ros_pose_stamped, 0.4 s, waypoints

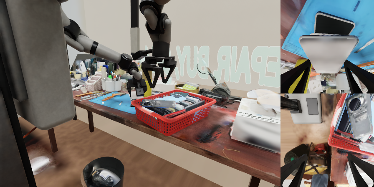R 297 -175 224, -2 1 -100, 100 1 -2, 89. L 538 113 61, 28 28 -92, -74 67 -2, 70. Camera -165 -428 349, 77 56 -30, 59 -81 0
right_pose: {position: {x: 0.2969, y: -0.1752, z: 0.2242}, orientation: {x: -0.703, y: -0.711, z: 0.005, w: 0.009}}
right_gripper: {position: 0.0889}
left_pose: {position: {x: 0.5383, y: 0.1135, z: 0.0605}, orientation: {x: -0.399, y: 0.894, z: 0.073, w: 0.188}}
left_gripper: {position: 0.0702}

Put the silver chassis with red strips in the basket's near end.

left_pose: {position: {x: 0.5373, y: 0.1118, z: 0.0883}, orientation: {x: -0.401, y: 0.893, z: 0.080, w: 0.189}}
left_gripper: {position: 0.0603}
